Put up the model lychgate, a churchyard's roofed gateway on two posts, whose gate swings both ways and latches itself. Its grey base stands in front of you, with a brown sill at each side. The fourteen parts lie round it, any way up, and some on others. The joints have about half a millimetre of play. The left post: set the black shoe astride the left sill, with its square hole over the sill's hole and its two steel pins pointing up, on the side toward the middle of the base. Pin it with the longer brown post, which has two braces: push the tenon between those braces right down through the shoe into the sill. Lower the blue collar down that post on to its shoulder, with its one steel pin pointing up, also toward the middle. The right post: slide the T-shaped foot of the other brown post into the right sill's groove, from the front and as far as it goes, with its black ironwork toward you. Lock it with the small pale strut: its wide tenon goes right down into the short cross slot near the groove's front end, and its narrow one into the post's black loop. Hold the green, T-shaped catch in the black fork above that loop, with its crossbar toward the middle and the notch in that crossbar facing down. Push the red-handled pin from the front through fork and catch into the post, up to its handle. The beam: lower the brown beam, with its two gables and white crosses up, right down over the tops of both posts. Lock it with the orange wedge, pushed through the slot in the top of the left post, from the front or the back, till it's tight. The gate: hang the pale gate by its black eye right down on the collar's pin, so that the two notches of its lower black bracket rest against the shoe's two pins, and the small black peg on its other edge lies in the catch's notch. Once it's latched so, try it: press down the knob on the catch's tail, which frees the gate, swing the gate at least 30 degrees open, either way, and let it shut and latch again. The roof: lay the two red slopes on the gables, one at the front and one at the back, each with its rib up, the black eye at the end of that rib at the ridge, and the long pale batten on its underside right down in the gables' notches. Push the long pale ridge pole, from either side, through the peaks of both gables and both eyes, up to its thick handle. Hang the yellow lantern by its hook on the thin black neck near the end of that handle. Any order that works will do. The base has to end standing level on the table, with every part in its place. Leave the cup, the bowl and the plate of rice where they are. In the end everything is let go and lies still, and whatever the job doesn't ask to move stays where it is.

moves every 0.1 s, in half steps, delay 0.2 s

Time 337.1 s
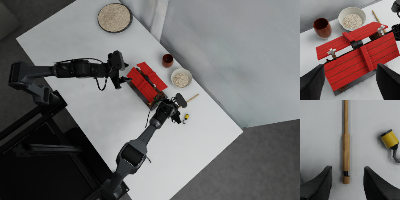C576 R538772305528594519552502414039 L477710338567573517523502403066

R494498501 L471484538476542482520
R497488503 L475492542475536477514
R499488502 L484496531478528479507
R500490500 L488504529481522479500
R500490500 L489512532481516479500
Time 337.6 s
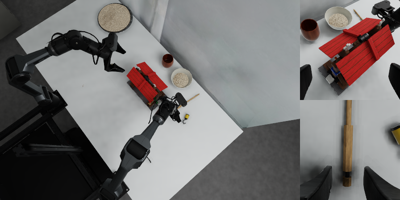C576 R537778305522597512553499415039 L472710353572568488499484401096

R500494500 L488516539482514477500
R500494500 L492502522488512483500
R502494501 L490506518490510484500
R502494501 L489512519488508483500
R502496501 L485524527487506481500
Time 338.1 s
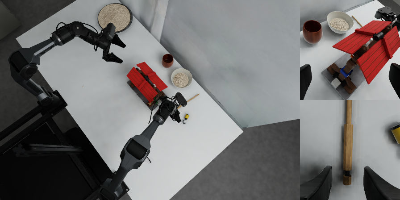C576 R536777305521597512553499416039 L470717366578558477493472404096

L483534533486504483500
L481536529486502486500
L483532520487504487500
L485530511489504488500
L486524504491504490500
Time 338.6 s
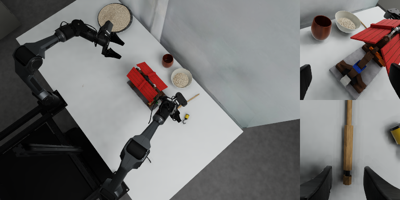C576 R536777305521597512553499416039 L466729377582551474493464407096

L490518497492504491500
L492508494493504489500
L496500489495506491500
L497494485496506492500
L500490482496506492500
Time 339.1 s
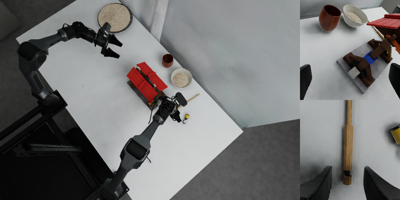C576 R536777305521597512553499416039 L462740382584548473496457410096

L501488480496506492500
L503486481496506492500
L503486481498508490500
L503486481498508490500
L503482481499506492500
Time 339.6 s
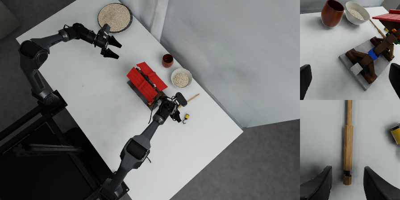C576 R536777305521597512553499416039 L460744383584547473496455411096

L504476480499506492500
L507472480499506492500
L507470480499506492500
L508470478501506493500
L508470478501506493500
